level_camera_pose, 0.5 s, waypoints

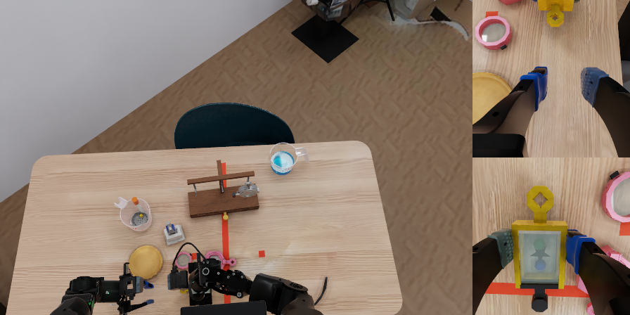R -131 1253 194, -26 97 -2, -9 0 100, 46. L -257 1226 174, 79 61 8, 10 0 -99, 33. Camera 1299, -1 90 44, 100 1 0
R467813298474597498491500600046 L436807293579561508510500401033

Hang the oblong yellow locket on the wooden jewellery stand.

R478803318457583537535477591000 L436807293579561508510500401034
